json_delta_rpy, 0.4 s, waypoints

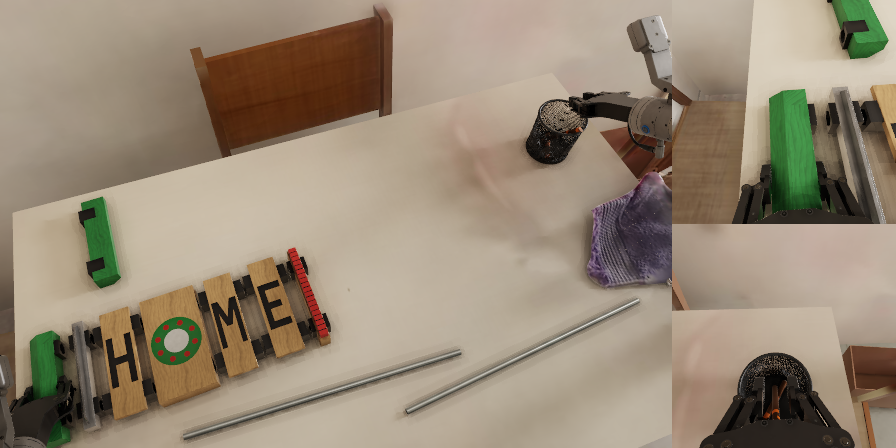R 607 -608 150, 82 -1 -57, -1 -100 0, 22. L 455 363 17, 79 2 -61, 2 -100 0, 40. Camera 121 20 811, 50 -18 -85, -33 -94 0

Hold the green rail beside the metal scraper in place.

{"right": {"position": {"x": -0.1, "y": 0.0, "z": -0.2}, "rotation": {"roll": 0.0, "pitch": 0.0, "yaw": 0.1}}, "left": {"position": {"x": -0.7, "y": 0.9, "z": -1.8}, "rotation": {"roll": 0.0, "pitch": -0.2, "yaw": 0.3}, "grip": 0.77}}
